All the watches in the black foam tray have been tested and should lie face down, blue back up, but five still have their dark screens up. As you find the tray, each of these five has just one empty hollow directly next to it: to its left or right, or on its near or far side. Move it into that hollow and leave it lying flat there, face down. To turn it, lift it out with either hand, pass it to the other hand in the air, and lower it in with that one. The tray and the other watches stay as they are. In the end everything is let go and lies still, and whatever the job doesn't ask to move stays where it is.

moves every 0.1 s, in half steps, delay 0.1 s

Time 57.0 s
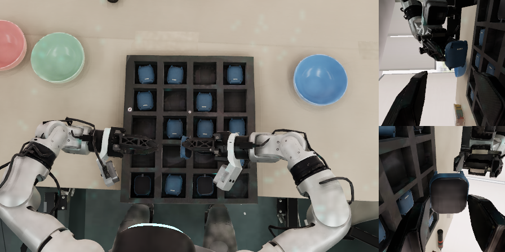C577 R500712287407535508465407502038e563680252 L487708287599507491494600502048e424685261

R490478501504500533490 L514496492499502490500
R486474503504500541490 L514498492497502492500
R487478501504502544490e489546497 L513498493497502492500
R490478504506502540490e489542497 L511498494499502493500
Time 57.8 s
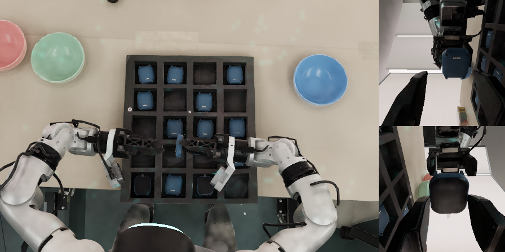C577 R497710288401503510497400500038e561691251 L489707286600501491499600501048e425687261

R499488499 L503500494
R497488497
R499490499
R499490499
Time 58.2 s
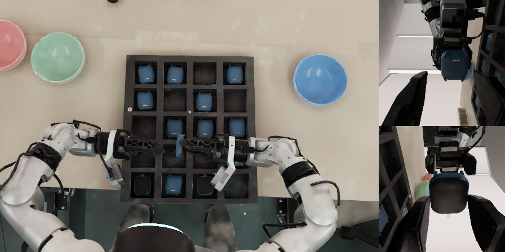C577 R497709288401502510498400499038e561690251 L490707286600500490500600501048e425687261

R500494500
R500496500
hold
hold
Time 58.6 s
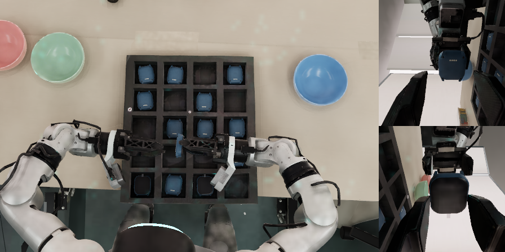C577 R497708288401501510499400499038e561690251 L490707286600500490500600501048e425687261

L514504503
L524506504
L524504507
L518500507
L516500504
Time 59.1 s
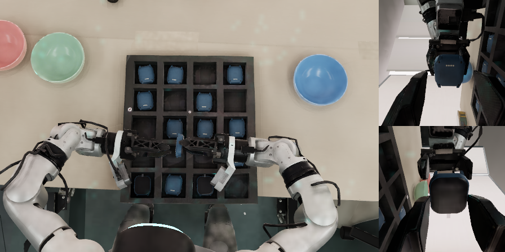C577 R497708288401501510499400499038e561690251 L493709285599500489500600501048e427688262

L517498503
L517496500
L517496500
L517496500
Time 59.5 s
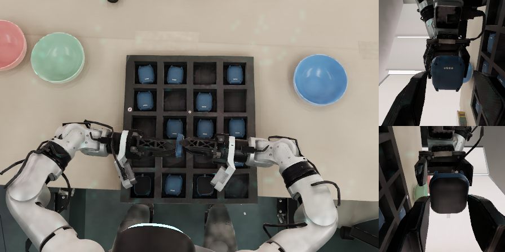C577 R497708288401501510499400499038e561690251 L496709286600501490500600501048e427689263

L511496500
L507496501
L501496501
L501496501
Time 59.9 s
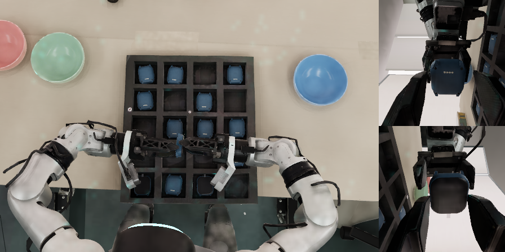C577 R497708288401501510499400499038e561690251 L498709286600500490500600501048e428689263

L501496501
L501496501
L501496501
hold
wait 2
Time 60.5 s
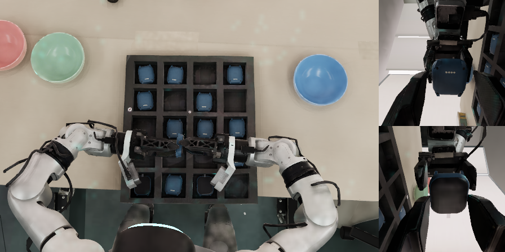C577 R497708288401501510499400499038e561690251 L498708286600500490500600501048e428689263

hold
L500500500500498500477
L500500500500498500477
L499500501500500500487
L499500501500500500489
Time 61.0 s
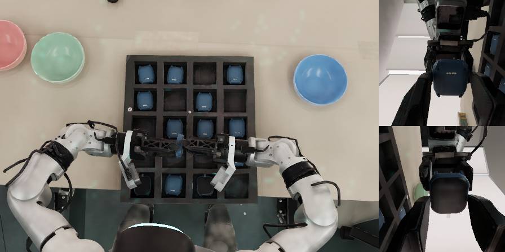C577 R497708288401501510499400499038e561690251 L498708286600500490500600501038e428689263

L499502501500500500489
L499500501501500499489
hold
hold
hold
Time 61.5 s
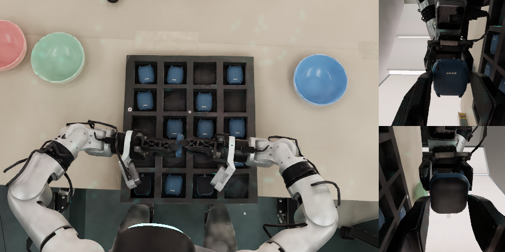C577 R497708288401501510499400499038e561690251 L498708286600500490500600501038e428689263

hold
R500498500499498501514
R500500500499500501511
R500502500499500499507
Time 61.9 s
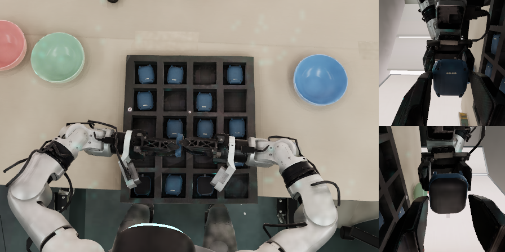C577 R497708288400500510500400500045e561690251 L498708286600499490501600501038e428689263

hold
hold
hold
R503500500 L494502500500500503490
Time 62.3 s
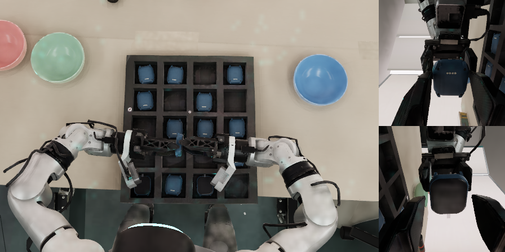C577 R497708288400501510499400500048e561690251 L498708286600499490501600501038e428689263

R506500500 L489502500500498506490
R516500499 L490506499500498517490
R525500497 L496506496501500527490
R534504497501500496500 L500506494500500534490
R537506497501500493500 L500512494499500541490
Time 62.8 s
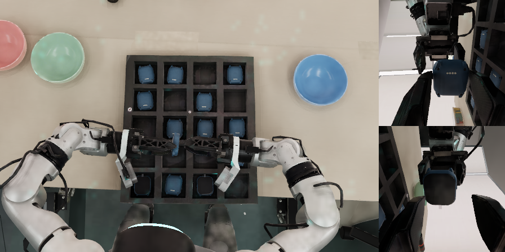C577 R500707288401500510500400500048e562689250 L496710287599513493488599503038e426686263

R537506497500500489500 L501514493499500544490
R537506497499498484500 L503514494499500544490
R533502499499498484500 L501516493499498544490
R531504497499500484500 L500516494499498544490
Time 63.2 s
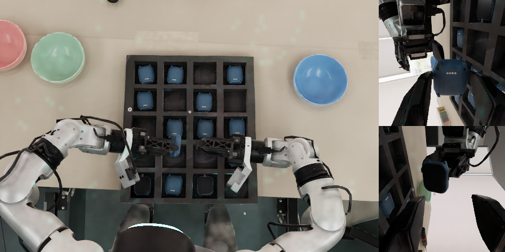C577 R507707287401507510493400500048e564686249 L495713286590543493457590504038e425679263

R531506497499500484500 L500516494500498545490
R530508499500500483500 L500516494500498545490
R530508499499500482500 L499518493499496547490
R530508499499502482500 L499520493497496545490
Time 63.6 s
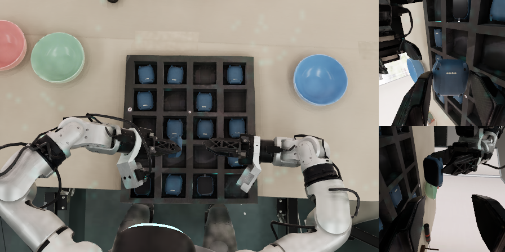C577 R512707287402515510485401500048e565683248 L495716286574567496433574505038e427674265

R530508499497500483500 L501520493497498545490
R530508499497500483500 L500520494499498547490
R531508500497500483500 L499520496500496545490e530492521
R533508499497502483500 L496520496501496547490e532494521
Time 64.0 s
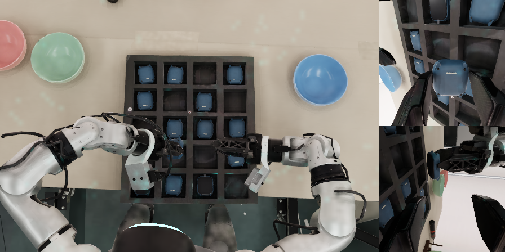C577 R516708287403524510476403501048e566680248 L495719285552585497415552504038e432671268

R530508499499502484500 L497516497501496547490
R528508497499502484500 L497514500503496545490
R523506500499500487500 L494520500501496547490
R520506500499500487500 L493522501503496545490
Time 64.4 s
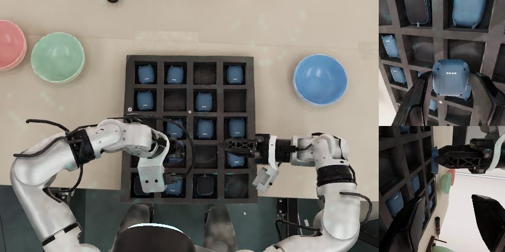C577 R520708286405531510469405501048e566679247 L495722285530595498405530504038e438670272

R514508500497502492500 L494514503503496531490
R510506499497502494500 L493512507503494523490
R508506500 L494512506501496518490
R507504501 L499514504503498520490
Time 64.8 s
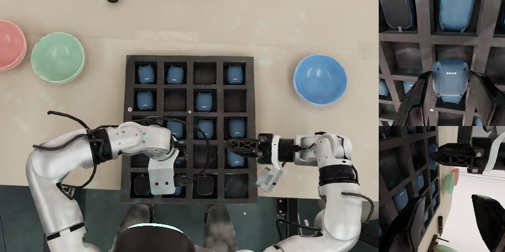C577 R521708286407534510466406502048e566677247 L494726284510599499401510503038e445669275

R507504501e499486501 L497514506503498520490
R507504501e499486501 L499510507503498517490
R506506500 L497504508503498508490
L499498507
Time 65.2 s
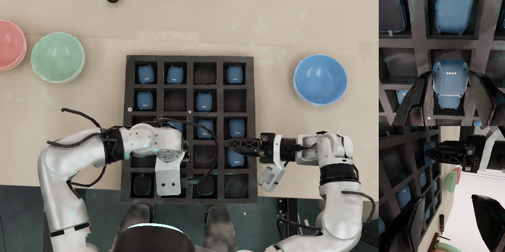C577 R523709287407536510464407502048e566676247 L494728284502600499400502502038e449670276

L500496506
L499496504
L500496506
L499498504
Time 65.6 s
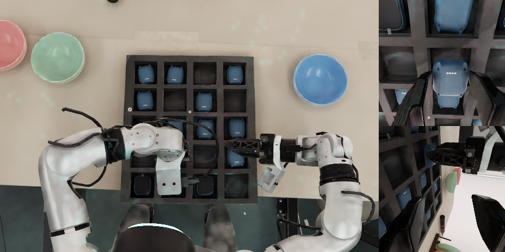C577 R523709286407535510465406503048e566676247 L494728284501600500400501502038e449669276

hold
hold
L499504501
L499512499
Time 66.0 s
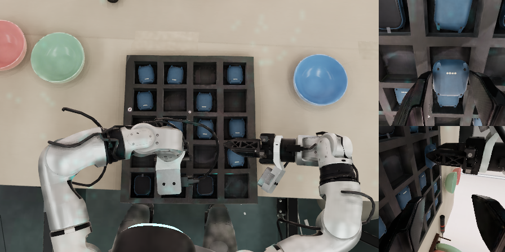C577 R523709286407535510465406503048e566676248 L494728284501600500400501502038e449669276

L499510499
L500512497
L500514497
L500518497
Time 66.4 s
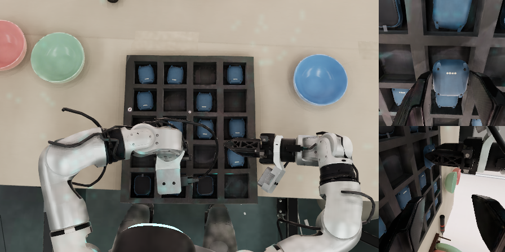C577 R523709287407535510465406502048e566676247 L493729285500600500400500501038e449670276

L501520496
L501514496
L501516499
L501518499
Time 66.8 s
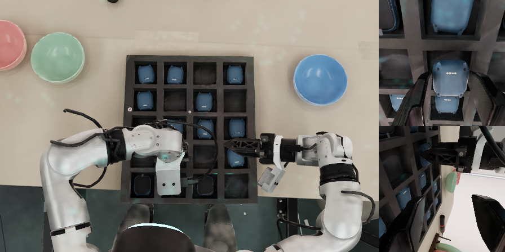C577 R523709287407535510465406502048e566676247 L493731284500600500400500501038e450671276

L500516497
L500514497
L500518497
L500516497
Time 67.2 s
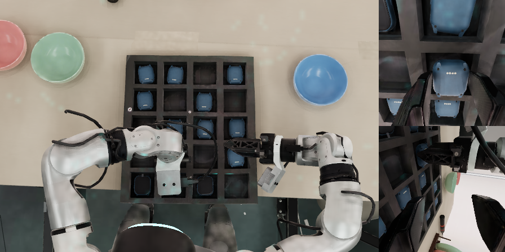C577 R523709287407535510465406502048e566676247 L493733284500600500400500501038e450672276

L501516499
L501516499
L503514497
L501510496
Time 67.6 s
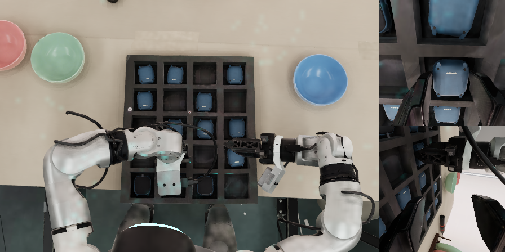C577 R523709287407535510465406502048e566676247 L493735285500600500400500501038e450673276

L501506496
L500506497
L501504496
L501504496
L500504497
hold
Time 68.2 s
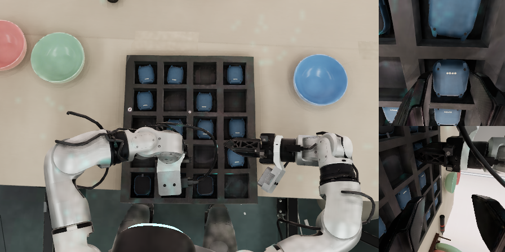C577 R523709287407535510465406502048e566676247 L494736284500600500400500501038e450674276

hold
hold
hold
L500500500500500500514
L500500500500500500506
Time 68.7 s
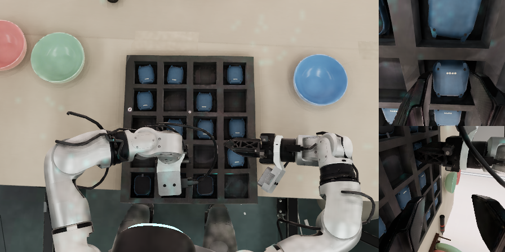C577 R523709287407535510465406502048e566676247 L494736284501600500400501501039e450674276

hold
hold
R504502499501500496500 L500494500
R507502499501500493500 L500488500
